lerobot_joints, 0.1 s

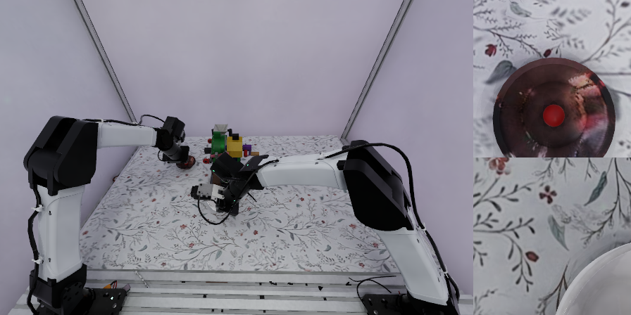R joints 58 132 102 -34 -9 -29, 263 79 52, 6 47 -88, 100 -3 5, 8. L joints -18 124 90 -27 -9 -16, 506 267 64, 50 1 -87, 1 -100 0, 35. Camera -74 2 598, 74 3 -67, 2 -100 -2
{"right_j1.pos": 58.0, "right_j2.pos": 131.6, "right_j3.pos": 102.3, "right_j4.pos": -33.8, "right_j5.pos": -9.5, "right_j6.pos": -29.0, "right_grip.pos": 8, "left_j1.pos": -18.2, "left_j2.pos": 123.7, "left_j3.pos": 89.9, "left_j4.pos": -26.5, "left_j5.pos": -9.1, "left_j6.pos": -15.9, "left_grip.pos": 37}

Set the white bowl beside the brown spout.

{"right_j1.pos": 57.4, "right_j2.pos": 134.1, "right_j3.pos": 104.8, "right_j4.pos": -31.4, "right_j5.pos": -10.8, "right_j6.pos": -31.4, "right_grip.pos": 3, "left_j1.pos": -18.2, "left_j2.pos": 123.7, "left_j3.pos": 89.9, "left_j4.pos": -26.5, "left_j5.pos": -9.1, "left_j6.pos": -15.9, "left_grip.pos": 38}
